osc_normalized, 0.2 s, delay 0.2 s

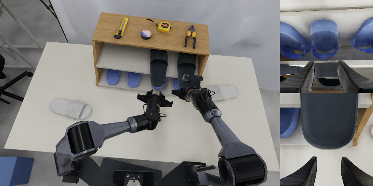R 362 -225 154, 49 -3 -87, -7 -100 -1, 33. L 347 -76 153, 80 -12 -59, 15 99 0, 32. Camera 2 -4 893, 42 1 -91, 8 -100 3

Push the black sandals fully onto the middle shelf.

[0.002, 0.003, -0.003, 0.000, 0.000, 0.000, 0.36, -0.001, -0.004, -0.003, 0.000, 0.000, 0.000, 0.35]
